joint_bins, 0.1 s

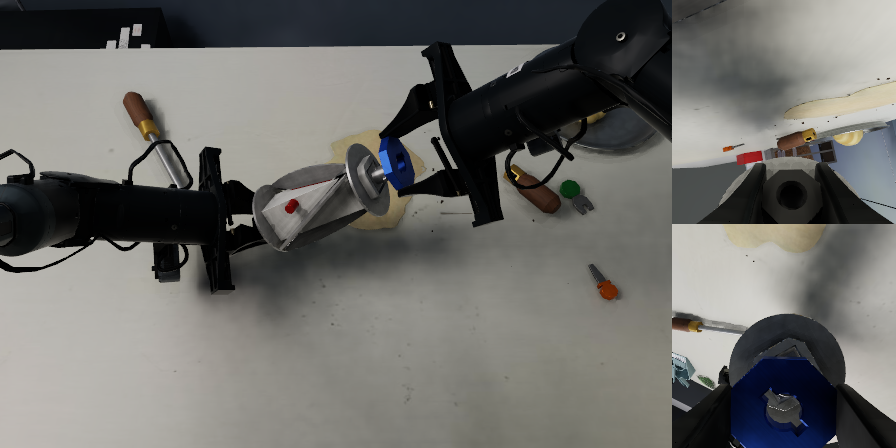R joints 26 110 -87 43 59 66, 391 -49 188, 14 63 -76, -90 -24 -37, 52. L joints 4 122 -63 -85 56 -31, 394 90 65, 21 -83 -51, 97 14 18, 26. Camera 66 22 640, 49 -1 -87, -1 -100 0

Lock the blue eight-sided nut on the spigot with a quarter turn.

128 128 128 128 128 128 26 128 128 128 128 128 128 0
